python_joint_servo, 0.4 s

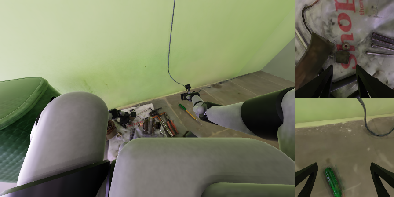R joints -29 0 24 -41 -27 18 -14, 688 -339 154, 73 -13 -67, 3 -98 22, 89. L joints -14 47 -38 -85 -18 14 -53, 447 243 49, 3 -27 -96, -99 -12 0, 38. Torso joints 14. Base. Camera 61 61 750, 70 0 -71, 0 -100 0
right.servo_j([-0.497, -0.007, 0.421, -0.715, -0.465, 0.308, -0.248])
right.gripper.move(0.089)
left.servo_j([-0.244, 0.823, -0.668, -1.490, -0.315, 0.241, -0.917])
left.gripper.move(0.038)
torso.move(0.014)
base.move(0.000, 0.000, 0.000)

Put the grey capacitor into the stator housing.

left.servo_j([-0.244, 0.777, -0.657, -1.424, -0.357, 0.196, -0.919])
left.gripper.move(0.039)
base.move(0.000, 0.000, -0.001)
